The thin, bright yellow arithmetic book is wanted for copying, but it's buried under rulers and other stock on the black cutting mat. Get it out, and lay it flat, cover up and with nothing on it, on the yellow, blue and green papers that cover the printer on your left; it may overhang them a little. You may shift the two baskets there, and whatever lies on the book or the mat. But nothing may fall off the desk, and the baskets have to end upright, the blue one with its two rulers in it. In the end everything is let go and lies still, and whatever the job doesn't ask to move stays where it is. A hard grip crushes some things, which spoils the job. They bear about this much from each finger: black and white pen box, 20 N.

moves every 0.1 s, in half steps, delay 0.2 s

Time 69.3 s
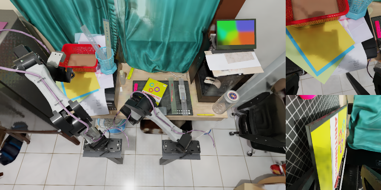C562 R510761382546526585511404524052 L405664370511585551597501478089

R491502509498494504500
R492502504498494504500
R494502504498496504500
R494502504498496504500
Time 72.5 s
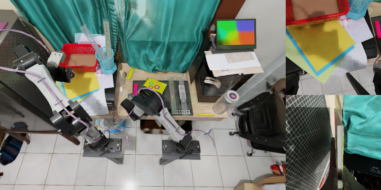C562 R509747383541534585511406532004 L405664370511585551597501478089

R500472506514506499497
R500472506512506499497
R500476506510506499497
R498482506508504501497
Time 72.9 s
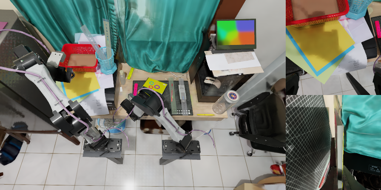C562 R509746382542532585511405530004 L405664370511585551597501478089

R498490504
hold
hold
hold
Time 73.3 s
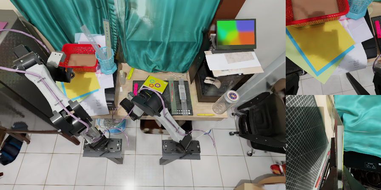C562 R509743383544528585511404526004 L405664370511585551597501478089

hold
R502486496500488500497
R505468490500478500497
R511446483498464500497
R503430486496452502497
R493420490498442504497
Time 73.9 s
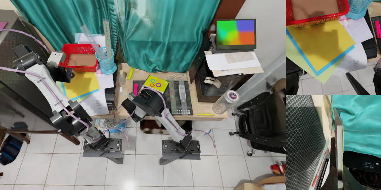C562 R512739380540527588508404526004 L405664370511585551597501478089

R486416493498436506497
R480418493500432506497
R473420492500430504497
R463426490500426504497
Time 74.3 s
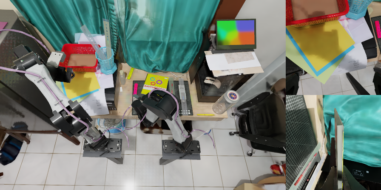C562 R517726377519529594502404529004 L405664370511585551597501478089

R459434487500424504497
R455448487500422504497
R451460483500420502497
R447468481500418502497
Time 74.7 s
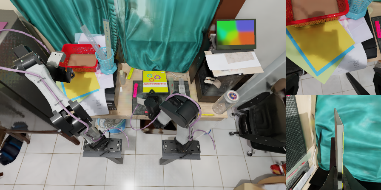C562 R518714376495528596497404528004 L405664370511585551597501478089

R442472476498416500497
R440472472500414502497
R438470466500412502497
R437474462500410502497
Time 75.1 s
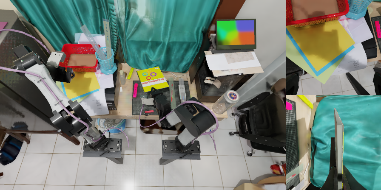C562 R518709376471529591491404527004 L405664370511585551597501478089

R437474458500410504497
R431468458502410506497
R427458463506408508497
R426448465511408509497
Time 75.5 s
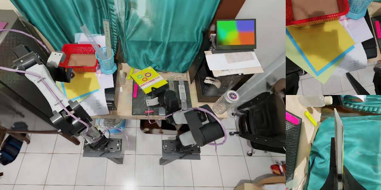C562 R517708374448533579482406528004 L405664370511585551597501478089

R429444462511410511497
R429450458511410511497
R431460454507410512497
R415470453505418512497
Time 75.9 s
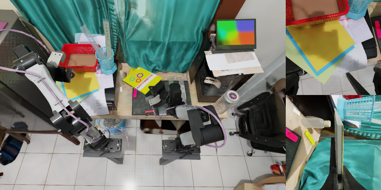C562 R511702375427531561476405520004 L405664370511585551597501478089

R399476452501426512497
R391476453501434512497
R411476456501444512497
R416478463501450514497
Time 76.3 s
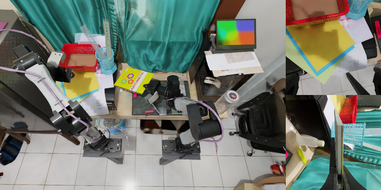C562 R500699373414531541472405513004 L405664370511585551597501478089

R414484471501452514497
R400488476499452514497
R416486473501456514497
R418480475501458514497
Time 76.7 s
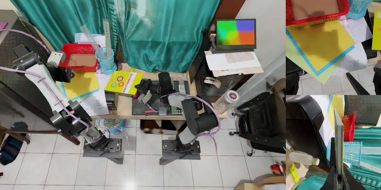C562 R487699373409531529470405510004 L405664370511585551597501478089

R415480479501456514497
R401482484501454514497
R418488475499458514497
R424492473497464512497
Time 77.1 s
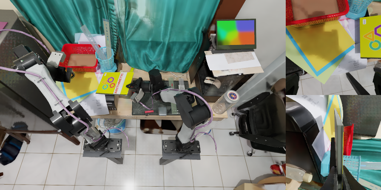C562 R475698374407530520470405505004 L405664370511585551597501478089

R422496477497470512497
R405494484497472512497
R423492485497474512497
R425492491499478512497
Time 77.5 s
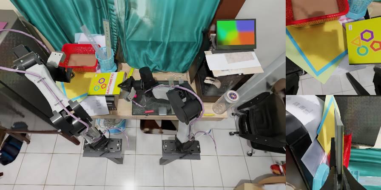C562 R463699374406530513470405504004 L405664370511585551597501478089

R422490497499480512497
R408494504499482512497
R424496495499480512497
R425498491497480510497
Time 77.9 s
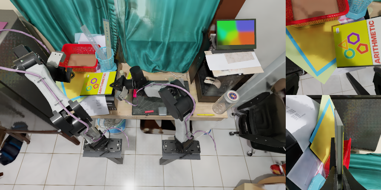C562 R453699375405530511470405503004 L405664370511585551597501478089

R422500495497482510497
R408500502499482510497
R425500493499482510497
R427504489497480508497
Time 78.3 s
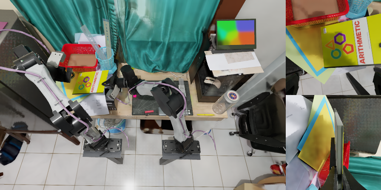C562 R440699378405529511471404503004 L405664370511585551597501478089

R423508493494480506497
R414506499497480508497
R418512497497480508497
R431518490496480506497
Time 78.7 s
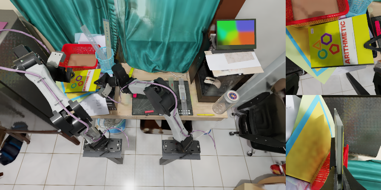C562 R430700380405528511472404502004 L405664370511585551597501478089

R443520490494482506497
R459518487496482506497
R467518488496482506497
R471516488497480508497
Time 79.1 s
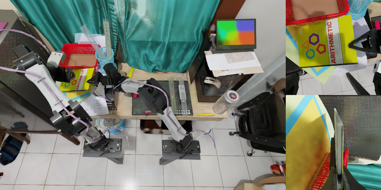C562 R419702383405529511471404503004 L405664370511585551597501478089

R471516488499480508497
R471516484499480510497
R473516482499480508497
R473512480499478510497
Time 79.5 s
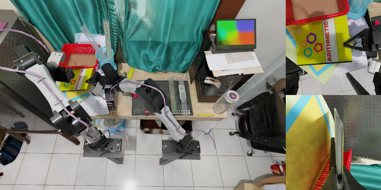C562 R417704385405530511471404504004 L405664370511585551597501478089

R473510482499478510497
R477506481499478510497
R481504477499478510497
R484502475499478510497
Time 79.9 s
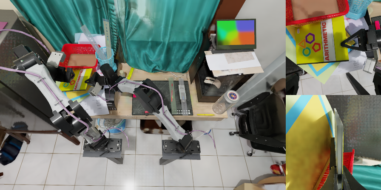C562 R415707386405530511470405504004 L405664370511585551597501478089

R484500475499478510497
R484502475499478510497
R484502475499478510497
R488500473499478510497
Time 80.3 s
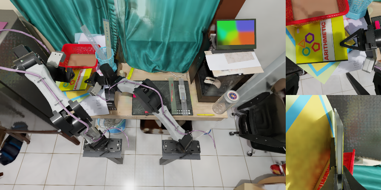C562 R414707386405530511470405504004 L405664370511585551597501478089

R490494473499480510497
R492486474499482510497
R495486480501486508497
R497486486500490506497
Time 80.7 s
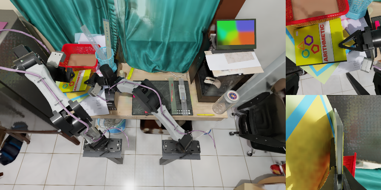C562 R413709385404528506472404503004 L405664370511585551597501478089

R497490492500494504497
R500494496
hold
hold
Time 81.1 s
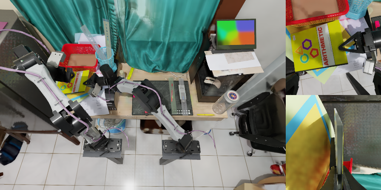C562 R413707383403525502475403502004 L405664370511585551597501478089

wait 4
R504508506
R507512512
R507518512
R507524512
R504528508500500498514
R504530506500500498508
R504530506500500498515
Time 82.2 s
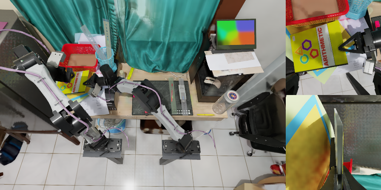C562 R413708383403525501475403502006 L405664370511585551597501478089

R508542505498502496508
R510554503496502492516
R512564503493502490511
R514572503491502489517
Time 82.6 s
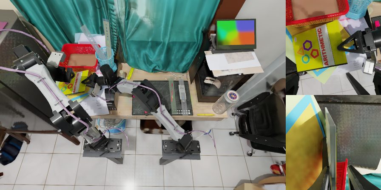C562 R412705383402520502480402498026 L405664370511585551597501478089

R514578501489502487512
R516580501489502487516
R516580501489502487510
R516574501489502487506
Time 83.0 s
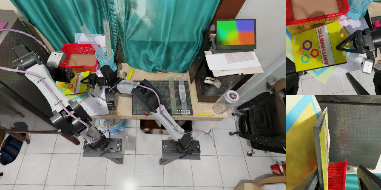C562 R412707383402520502480402497048 L405664370511585551597501478089

R516570501489502485500
R516568499489502485500
R516566499489502485500
R516566499489502485500
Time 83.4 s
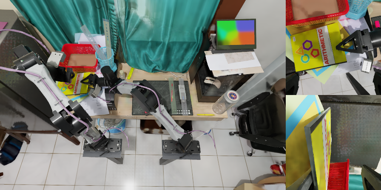C562 R412709383402519502481402497053 L405664370511585551597501478089

R516566499489502485500
R534564498489502487500
R550554497489502489500
R558532498494502492500
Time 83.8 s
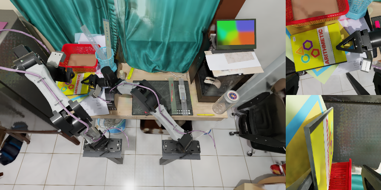C562 R413713383402522502478402498053 L405664370511585551597501478089

R558492502
R562492502496502494500
R562488498496502494500
R556466492
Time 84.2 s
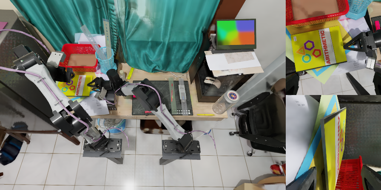C562 R422718383403523502477403500053 L405664370511585551597501478089

R549444487
R547410481
R547378479
R533394482
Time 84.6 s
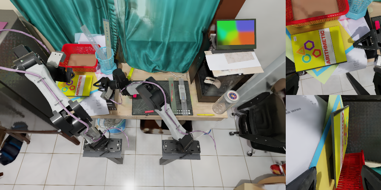C562 R430716383404526503474403502053 L405664370511585551597501478089

R519428487
R511474489
R509506487492498493500
R507506490492498495500
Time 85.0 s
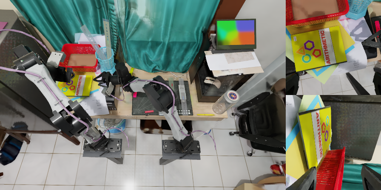C562 R433701382403522503478403498053 L405664370511585551597501478089

R505498492494498496500
R504490496
R502486498
R502484500
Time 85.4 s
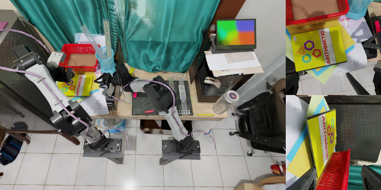C562 R434704381403526501474403502053 L405664370511585551597501478089

R500484502
R500490502
hold
hold
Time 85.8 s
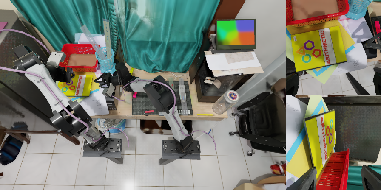C562 R434702381403525501475403502053 L405664370511585551597501478089

hold
hold
hold
hold
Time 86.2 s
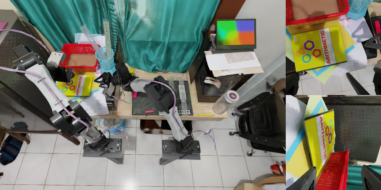C562 R434702381403525501475403502053 L405664370511585551597501478089

hold
hold
hold
hold
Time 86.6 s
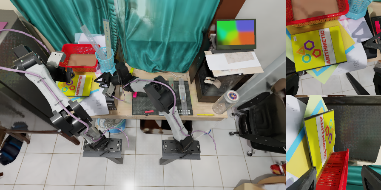C562 R434702381403525501475403502053 L405664370511585551597501478089

hold
hold
hold
hold
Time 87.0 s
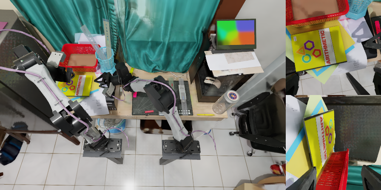C562 R434702381403525501475403502053 L405664370511585551597501478089

done
